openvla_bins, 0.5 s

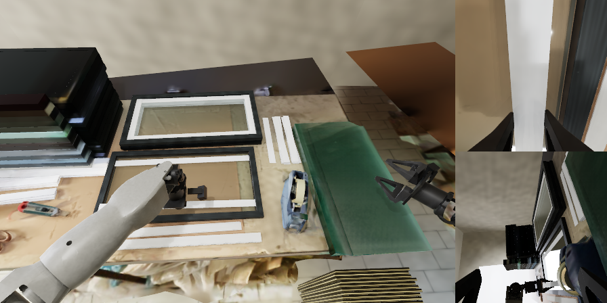R 479 60 685, -65 -52 55, 9 67 74, 86. L -177 190 814, -4 59 81, 5 81 -59, 26. Base. Head 0 54. Camera 808, 1 -59 -81

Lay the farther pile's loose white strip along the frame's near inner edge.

128 128 128 128 128 128 244 129 134 133 129 133 125 110 128 128 128 128 128
